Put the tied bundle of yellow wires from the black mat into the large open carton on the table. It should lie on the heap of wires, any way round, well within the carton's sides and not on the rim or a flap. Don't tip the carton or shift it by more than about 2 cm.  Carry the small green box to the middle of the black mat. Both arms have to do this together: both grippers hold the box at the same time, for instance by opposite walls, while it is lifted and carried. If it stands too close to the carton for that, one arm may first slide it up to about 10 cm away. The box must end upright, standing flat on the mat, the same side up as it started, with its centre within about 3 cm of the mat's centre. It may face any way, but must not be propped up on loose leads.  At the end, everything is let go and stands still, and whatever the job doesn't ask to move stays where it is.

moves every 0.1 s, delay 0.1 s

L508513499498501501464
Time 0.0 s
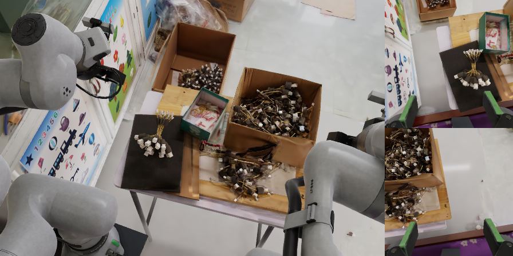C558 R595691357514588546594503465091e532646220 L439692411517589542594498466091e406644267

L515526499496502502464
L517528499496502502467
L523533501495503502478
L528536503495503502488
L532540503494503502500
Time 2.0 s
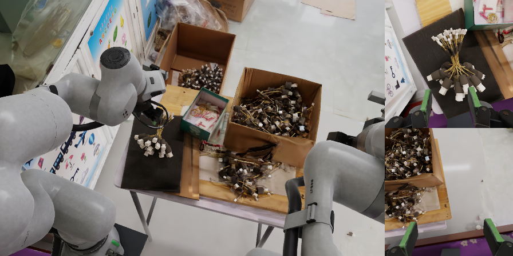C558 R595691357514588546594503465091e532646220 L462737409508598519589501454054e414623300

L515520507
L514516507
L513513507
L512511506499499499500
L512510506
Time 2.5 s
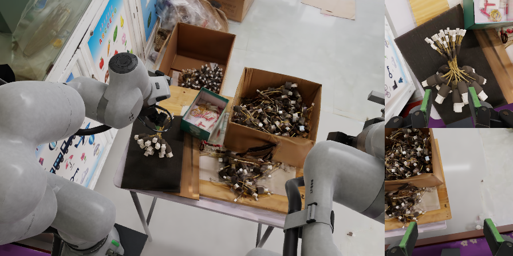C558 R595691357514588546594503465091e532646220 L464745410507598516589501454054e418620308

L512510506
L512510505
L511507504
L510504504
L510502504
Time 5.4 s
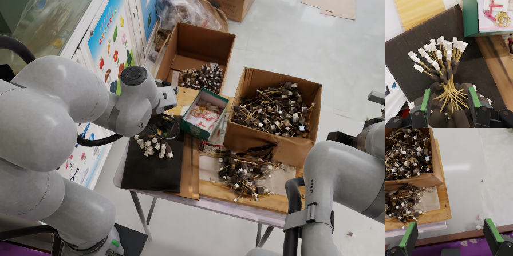C558 R595691357514588546594503465091e532646220 L469761412508598516589500455054e427618328

L499513505
L498511505
L497511505
L497510504
L496510504
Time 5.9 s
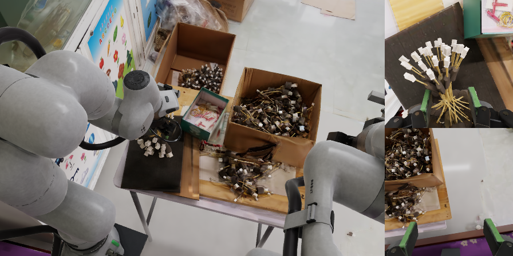C558 R595691357514588546594503465091e532646220 L470766413508598515590499456054e430619335

L496508504
L495505504500501501460
L495502504500501501460
L495500504500501501460
L494499504501501501460
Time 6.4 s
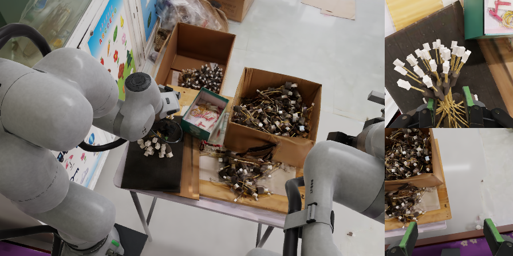C558 R595691357514588546594503465091e532646220 L470768413508599515590499456035e431620337

L494500503501501501470
L494500502500501501481
L494500502500501501488
L494500502500501501488
L494500502500501501488
L494500502
L494500502
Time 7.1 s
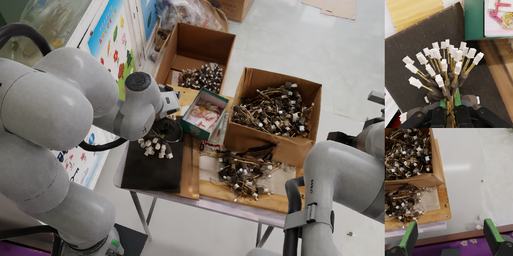C558 R595691357514588546594503465091e532646220 L470768414508598515590499456012e431620338

L495500501
L497500501
hold
hold
hold
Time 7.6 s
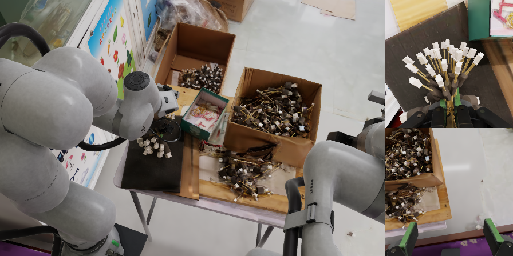C558 R595691357514588546594503465091e532646220 L469768414508599515590499457012e431620337

hold
L502482499
L504465500500502501490
L507442500500503501490
L509423500500504500490
L514413498501504500490
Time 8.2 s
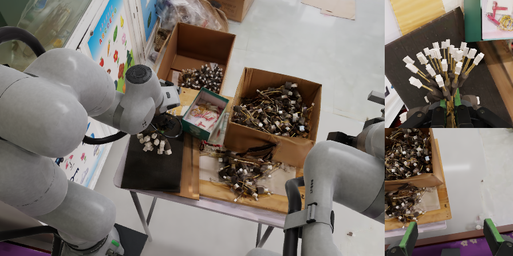C558 R595691357514588546594503465091e532646220 L470761415507599514589500454012e429619332

L519410496501504499490
L532416494500504499490
L542424494499505499490
L548441495498507500490
L551457496497507500490
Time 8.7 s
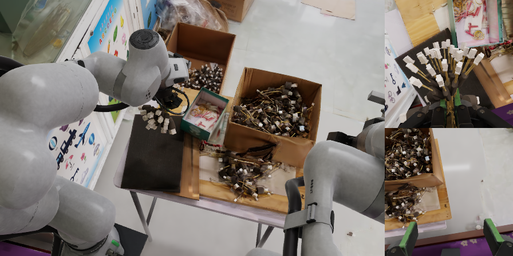C558 R595691357514588546594503465091e532646220 L478732418507599516585503448012e421619314

L552469497496508500490
L540481497495505500490
L542487499495505500490
L545490500495506500490
L552490501495507500490
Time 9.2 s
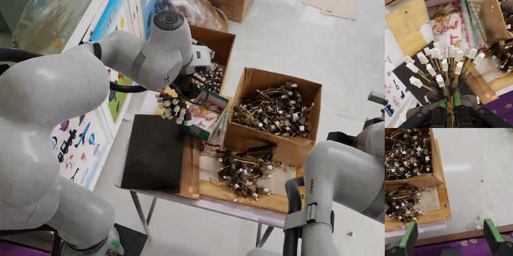C558 R595691357514588546594503465091e532646220 L492721418506599514580504440012e423619317

L544492500496506500490
L546494501496506500490
L547496501496506500490
L551496502496507501490
L542496501496506501490
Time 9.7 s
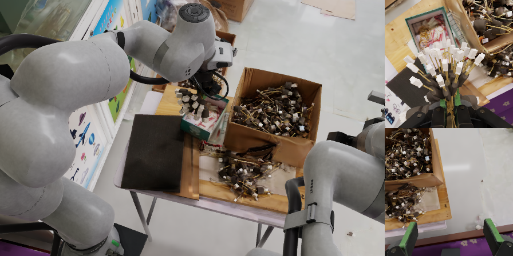C558 R595691357514588546594503465091e532646220 L507720420507599511574502433012e429618326

L544497502497506502490
L545497503497506502490
L550496503497507502490
L542495502497505501490
L544496502497505502490
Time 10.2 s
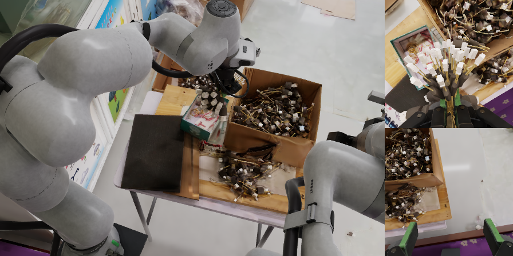C558 R595691357514588546594503465091e532646220 L522720421507599509567502426012e436620335

L545496503498505502490
L551495503498506502490
L543495502498505502490
L544495502498505502490
L546495503498505502490
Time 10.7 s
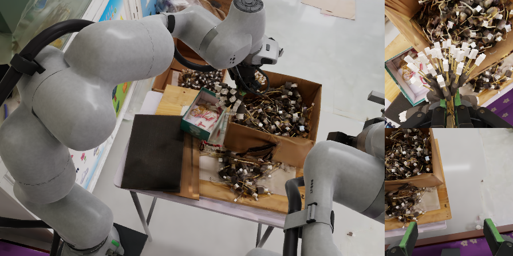C558 R595691357514588546594503465091e532646220 L537721423507600507561501421012e444624345

L551495503498506502490
L543495501498504502490
L545498501498505502490
L546500502498506502490
L551500503498507503490
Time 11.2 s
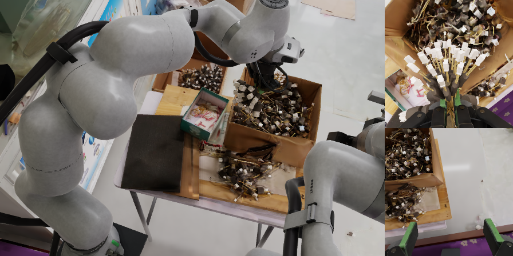C558 R595691357514588546594503465091e532646220 L551721425506600505554501416012e452629353

L543499501498506502490
L542508501498506502490
L540516501498506502490
L539520501498506502490
L534526500498505502490
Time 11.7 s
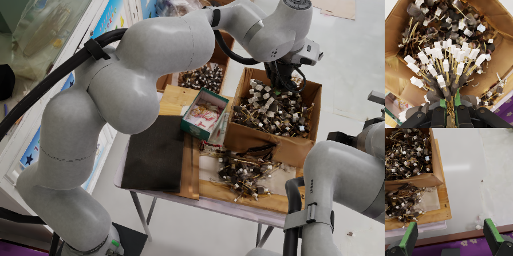C558 R595691357514588546594503465091e532646220 L564726427505600503548500412012e461638361

L528528499499504501490
L522526498499503501490
L518521498500503501490
L516515498
L515510498
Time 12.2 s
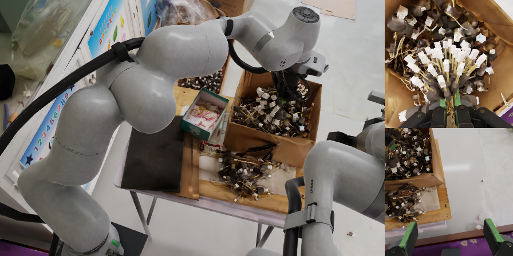C558 R595691357514588546594503465091e532646220 L570738428502600500546499411012e468646367

L514506498502502499490
L512504498502502499490
L511503498
L511503498
L511503497
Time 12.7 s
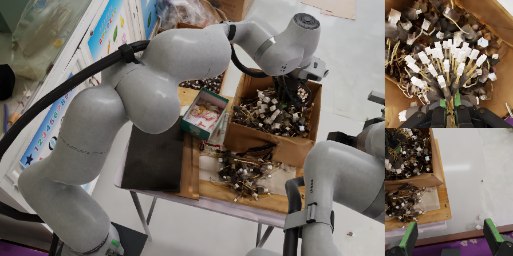C558 R595691357514588546594503465091e532646220 L572743428502600500545499411012e470649368

L511502497
L510500497
L509497498
L509495498
L509495498
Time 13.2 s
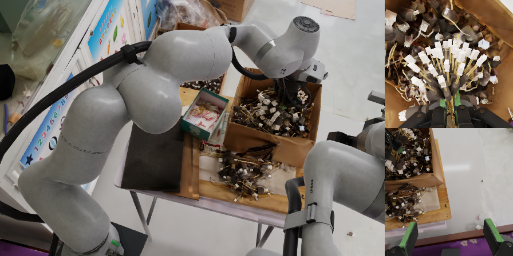C558 R595691357514588546594503465091e532646220 L572746428502600499545498410012e471650368

L509495498
L508495497
L505496498
L502498499
hold
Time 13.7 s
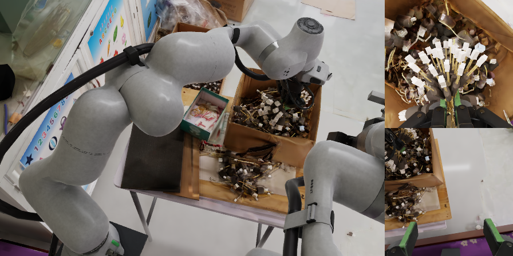C558 R595691357514588546594503465091e532646220 L575745427503600501543500410012e472650367

hold
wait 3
R488504508499495500460 L500499500500500500533
R476509516499490500460 L500499499500500500533
R475510518498489499460 L500499499500500500532
R469512523498487499467 L499500499500500500522
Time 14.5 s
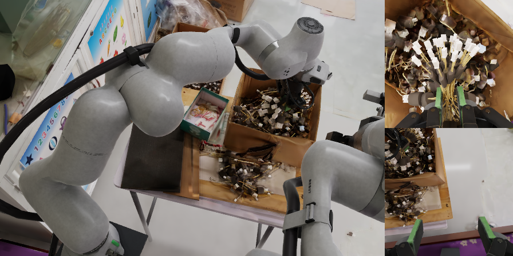C558 R592692358512588545595502469074e534645220 L575744427503600502543500410028e472650367

R466513525498485499477 L499500499499500500512
R462514528498483500487 L498501499
R470512523499487500500 L498501499
R470512524499486500500 L498490498
R468512525499485500500 L498478498499501500500
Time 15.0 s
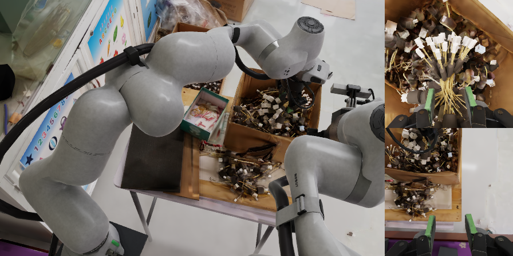C558 R580697366506589544599501485046e542641223 L575744428503600502543500410045e472650367

R463513528498483500500 L497468498
R471510523499487500500 L495471495
R470510524498487500500 L492465494498501502500
R469509526498485500500 L490460493497502502500
R463509530498483500500 L488454493497502501500
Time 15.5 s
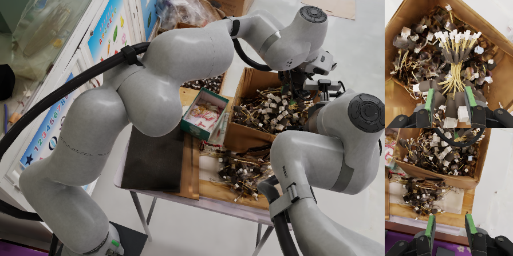C558 R569702373499590543600500502046e549635228 L576735430505600504543502410045e471648366

R471506525499487500500 L489463492496502501500
R470508527498487500500 L480472497496506500500
R468509528498485500500 L471482502495510499500
R463510531498483500500 L463487507494512498500
R471507526498487500500 L466492503494510499500
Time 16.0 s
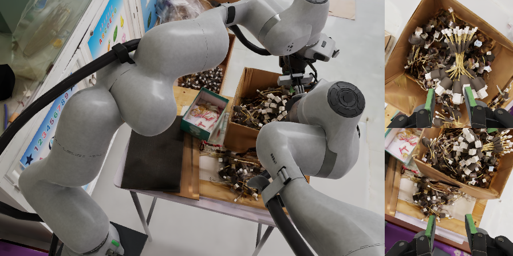C558 R558706381493591540598499520046e555629237 L573722433506600505536502407045e468645365

R470508528498487500500 L461497503495511498500
R469508529498486500500 L459502503495512498500
R464510532498484500500 L455505505496514497500
R471508527498487500500 L462505502496511497500
R470509528498486500500 L461505503496511496500
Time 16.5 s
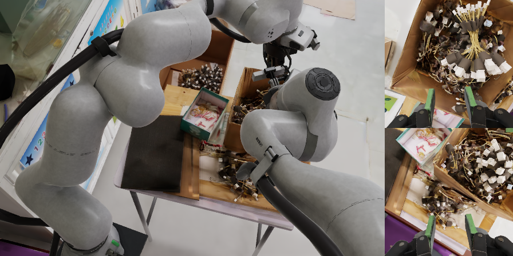C558 R546710388487593536593499536046e558624250 L560721440508600501522499402045e461641367

R469509530498485501500 L460505503497513496500
R464510532498484501500 L457506506497514495500
R472508528498487501500 L464505502497511496500
R471510529498487500500 L463505503497511496500
R470512530498485500500 L462505503497513496500
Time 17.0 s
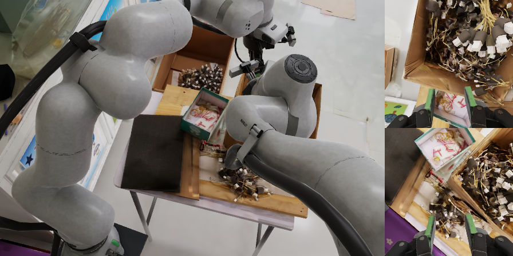C558 R534715396482594530586500551046e558620264 L547723448512599498507497400045e454638367

R465514532498483501500 L458506506497514495500
R472511528499487501500 L466505502497511496500
R473516528499487501500 L465508503497512495500
R473519528499485500500 L465511502497514495500
R470523529498483500500 L462514504497516494500
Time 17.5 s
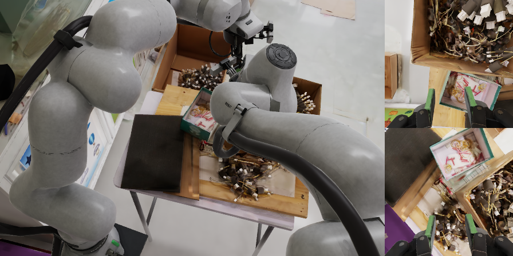C558 R524720403478595524576501565046e556618278 L534725455515599495491496400045e448636369

R477517525499487500500 L470511500497511495500
R478522525499488500500 L471516500497511496500
R478527525499489501500 L473521499497511496500
R475532526499488501500 L472527500497513495500
R480525522499491501500 L479524498497510495500
